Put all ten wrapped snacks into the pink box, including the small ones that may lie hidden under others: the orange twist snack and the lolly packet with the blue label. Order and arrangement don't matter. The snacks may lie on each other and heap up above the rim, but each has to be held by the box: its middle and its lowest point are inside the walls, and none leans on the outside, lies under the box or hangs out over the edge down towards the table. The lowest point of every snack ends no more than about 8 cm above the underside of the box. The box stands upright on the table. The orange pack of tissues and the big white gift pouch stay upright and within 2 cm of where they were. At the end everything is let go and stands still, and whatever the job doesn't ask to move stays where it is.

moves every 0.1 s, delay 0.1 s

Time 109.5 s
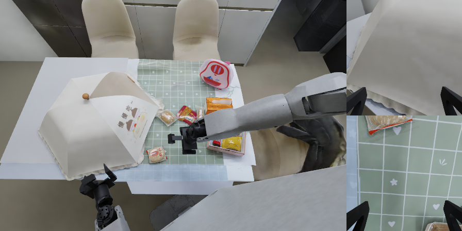C564 R514717310476597502492496600089e620608310 L415697274448535578584500555089e501640148 E468564

R461498490499495502500
R461498491499496502500
R461498491499496502500e468506507
R461498490499495502500e467505507
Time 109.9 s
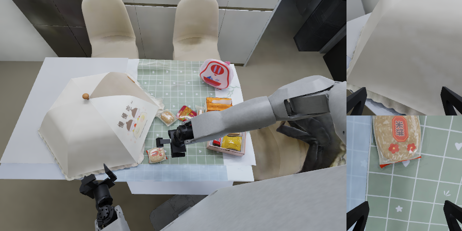C564 R500718305474597499486498599089e609612312 L415697274448535578584500555089e501640148 E468564

R461497493499495503500
R463496495499496503500
R473497497499497502500
R483503496
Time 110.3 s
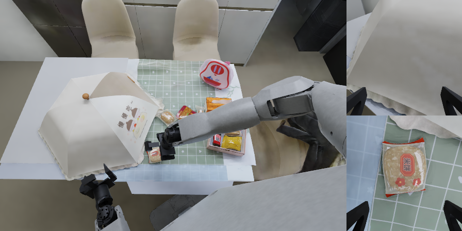C564 R487718302472596495480500598089e598615313 L415697274448535578584500555089e501640148 E468564

R487508497500498501500
R490510498
R491507499
R492504500500499501500
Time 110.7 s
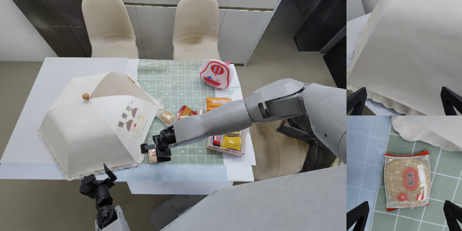C564 R483722300471596493479500598089e593617312 L415697274448535578584500555089e501640148 E468564

R492503498
R493503499500498500500
R494504499
R492502500
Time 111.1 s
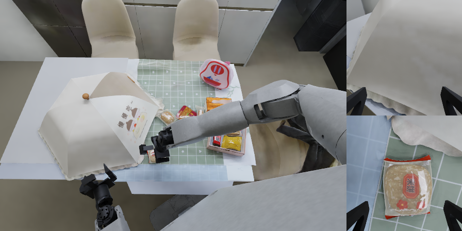C564 R481724300471596492477501597089e590618312 L415697274448535578584500555089e501640148 E468564

R493500501500499501500
R496499501e500502496
R498498502e502501497
R499498502
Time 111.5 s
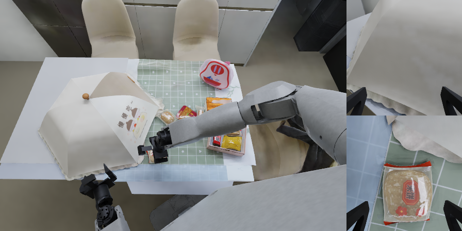C564 R478724300470595492476500597089e589619312 L415697274448535578584500555089e501640148 E468564

hold
hold
R500498501
R500498501
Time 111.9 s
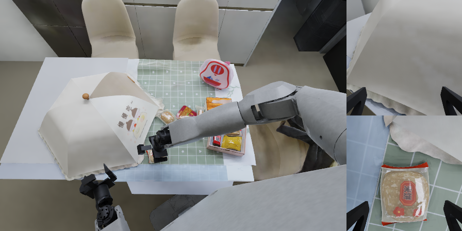C564 R478724300470595492475500597089e588619311 L415697274448535578584500555089e501640148 E468564

hold
R500508500
R500516500
R500518498500501500500
R500514496
R500512496
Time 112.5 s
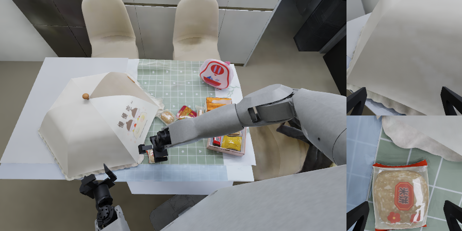C564 R479730301471595493477500597089e587621310 L415697274448535578584500555089e501640148 E468564

R499509498e499506491
R500506499e500506492
R501506497
R501507496
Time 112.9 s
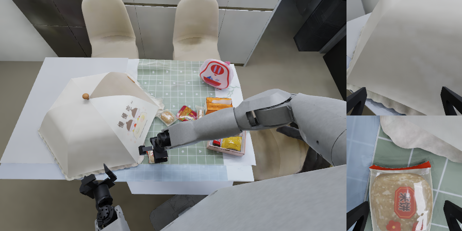C564 R478733301470595493477500597089e586623307 L415697274448535578584500555089e501640148 E468564

R499506498
R499504498
R499503498
R500501498500500501460
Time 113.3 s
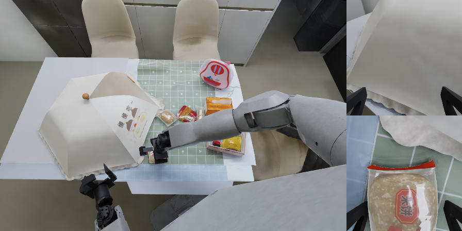C564 R478736301470595493477500597089e585624306 L415697274448535578584500555089e501640148 E468564

R500500498500500500460
R500499498500500500460
R500499499500500500460
R500499499499500500460
